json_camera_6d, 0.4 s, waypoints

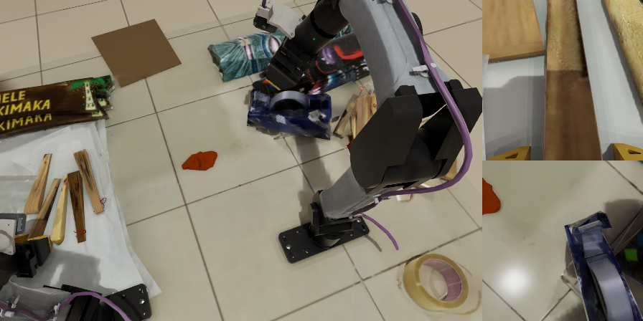R 80 -192 622, -43 25 87, 42 -80 44, 79. L -463 177 693, 4 -31 95, 100 4 -3, 34. Camera 697, -1 -50 -86
{"right": {"position": [0.080, -0.192, 0.622], "rotation": [-0.801, -0.550, -0.235, 0.418, -0.796, 0.438], "gripper": 0.079}, "left": {"position": [-0.463, 0.177, 0.693], "rotation": [0.026, -0.948, -0.316, 0.999, 0.039, -0.034], "gripper": 0.034}}

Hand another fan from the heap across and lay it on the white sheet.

{"right": {"position": [0.080, -0.193, 0.622], "rotation": [-0.801, -0.550, -0.236, 0.418, -0.796, 0.437], "gripper": 0.080}, "left": {"position": [-0.462, 0.145, 0.629], "rotation": [0.013, -0.956, -0.294, 1.000, 0.020, -0.022], "gripper": 0.035}}
